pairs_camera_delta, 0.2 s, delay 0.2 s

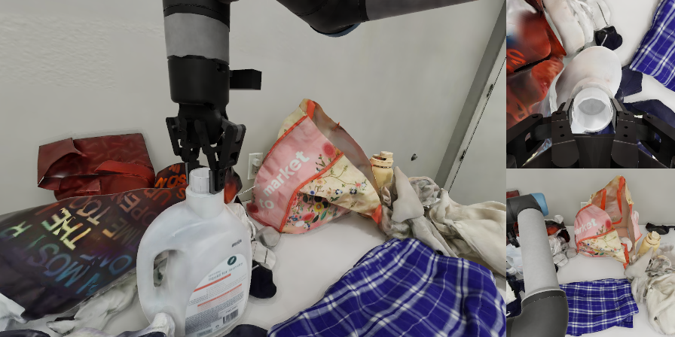R -75 14 289, -5 95 32, 83 22 -51, 42. Camera 404, 5 -94 -32

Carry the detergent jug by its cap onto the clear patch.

position x=+0 y=-7 z=-1 rotation rx=+0.1 ry=+0.0 rz=+0.0 grip=-40
